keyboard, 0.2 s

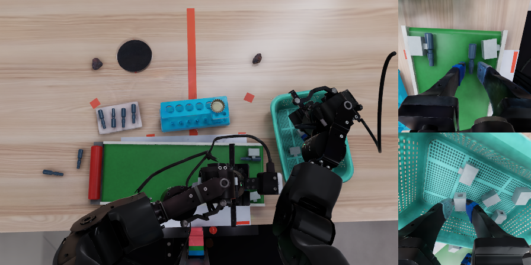R 247 825 144, -1 100 0, 53 1 -85, 21. L 102 814 18, 33 94 0, 1 0 -100, 18. Camera 856, 1 99 17, 100 -1 0

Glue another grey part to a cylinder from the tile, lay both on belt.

R> a9 r25 s11 i5 q4 x15
